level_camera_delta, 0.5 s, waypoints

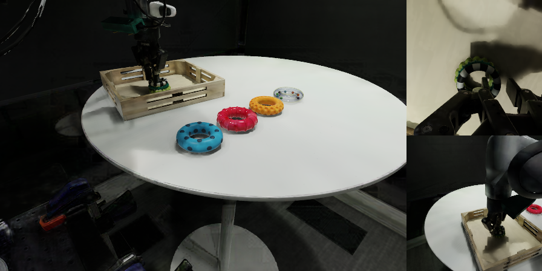R -163 233 728, 1 100 0, -78 0 63, 31. Camera 274, -1 53 85, 100 2 0

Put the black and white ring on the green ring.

R509397491500500501543
